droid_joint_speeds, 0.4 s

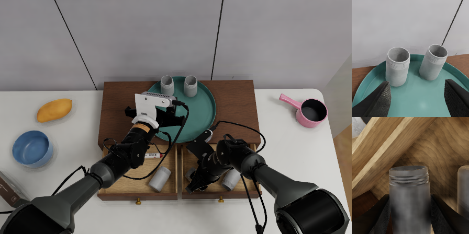R joints 26 115 -69 22 44 -32, 315 -85 43, -5 30 -95, 66 -71 -26, 41. L joints -32 119 -76 -35 -17 16, 502 9 190, 84 -37 -39, -31 -93 21, 54. Camera 76 -25 969, 43 0 -90, -2 -100 -2

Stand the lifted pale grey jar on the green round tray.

[-0.24, -0.40, -0.03, 0.60, 0.22, -1.02, 0.74, 0.21, -0.34, 0.01, -0.90, 1.25, 0.40, 0.39]
